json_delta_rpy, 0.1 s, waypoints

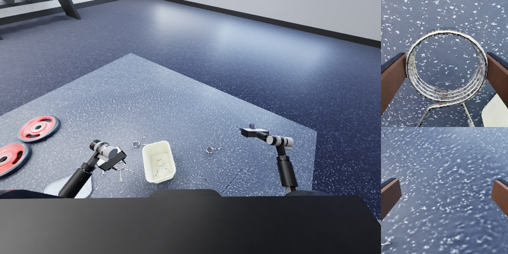R 690 -456 233, 72 2 -69, 1 -100 -2, 74. L 441 443 147, -1 0 -100, 70 -71 -1, 59. Base. Camera 136 -1 1028, 58 -3 -81, -1 -100 3

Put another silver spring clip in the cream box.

{"right": {"position": {"x": 0.2, "y": 0.1, "z": 0.7}}, "left": {"position": {"x": 8.5, "y": -48.5, "z": 43.6}, "rotation": {"roll": 0.2, "pitch": -0.2, "yaw": -7.5}, "grip": 0.24}}
